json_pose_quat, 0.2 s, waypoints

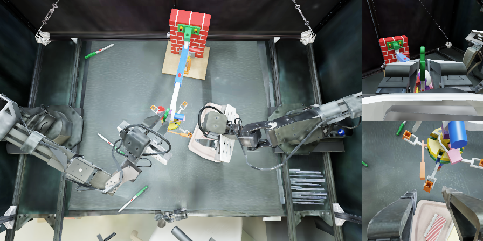R -54 -72 240, 13 72 -68, 98 -19 -1, 29. L -16 24 312, 81 -57 -15, -58 -82 0, 7. Camera -165 -10 877, 23 -1 -97, -1 -100 1
{"right": {"position": [-0.054, -0.072, 0.240], "rotation": [0.258, -0.709, -0.581, -0.304], "gripper": 0.029}, "left": {"position": [-0.016, 0.024, 0.312], "rotation": [0.196, 0.721, -0.230, 0.623], "gripper": 0.007}}

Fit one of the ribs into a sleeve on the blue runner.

{"right": {"position": [-0.053, -0.061, 0.231], "rotation": [0.248, -0.712, -0.582, -0.306], "gripper": 0.030}, "left": {"gripper": 0.000}}
